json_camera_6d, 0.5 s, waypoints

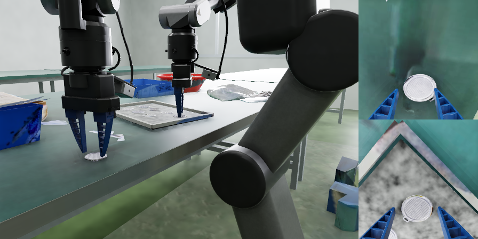R 3 -26 841, 0 97 23, -9 23 -97, 55. L -167 55 523, 0 97 23, 89 10 -44, 43. Camera 191, 0 -97 -23
{"right": {"position": [0.003, -0.026, 0.841], "rotation": [0.996, 0.024, -0.086, -0.089, 0.228, -0.970], "gripper": 0.055}, "left": {"position": [-0.167, 0.055, 0.523], "rotation": [0.456, -0.205, 0.866, 0.890, 0.104, -0.444], "gripper": 0.043}}

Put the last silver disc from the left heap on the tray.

{"right": {"position": [0.003, -0.026, 0.841], "rotation": [0.996, 0.024, -0.086, -0.089, 0.229, -0.969], "gripper": 0.056}, "left": {"position": [-0.163, 0.048, 0.520], "rotation": [0.456, -0.206, 0.866, 0.890, 0.103, -0.444], "gripper": 0.056}}
